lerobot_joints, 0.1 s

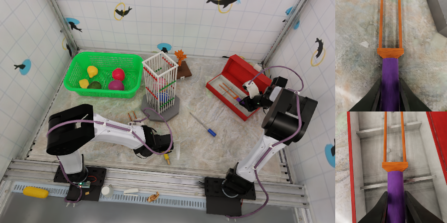R joints -24 113 71 -29 -32 -54, 415 -398 41, 47 36 -81, 58 -82 -3, 18. L joints -72 104 54 -44 -36 -103, 183 79 22, 55 25 -80, 49 -87 7, 18. Camera -156 -47 829, 52 2 -85, 8 -100 2
{"right_j1.pos": -24.3, "right_j2.pos": 113.4, "right_j3.pos": 70.9, "right_j4.pos": -29.2, "right_j5.pos": -31.8, "right_j6.pos": -53.9, "right_grip.pos": 18, "left_j1.pos": -72.1, "left_j2.pos": 104.5, "left_j3.pos": 54.4, "left_j4.pos": -44.3, "left_j5.pos": -36.3, "left_j6.pos": -103.2, "left_grip.pos": 18}

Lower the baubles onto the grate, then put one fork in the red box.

{"right_j1.pos": -24.3, "right_j2.pos": 113.4, "right_j3.pos": 70.9, "right_j4.pos": -29.2, "right_j5.pos": -31.8, "right_j6.pos": -53.9, "right_grip.pos": 0, "left_j1.pos": -71.4, "left_j2.pos": 106.5, "left_j3.pos": 53.7, "left_j4.pos": -47.1, "left_j5.pos": -37.2, "left_j6.pos": -103.1, "left_grip.pos": 0}
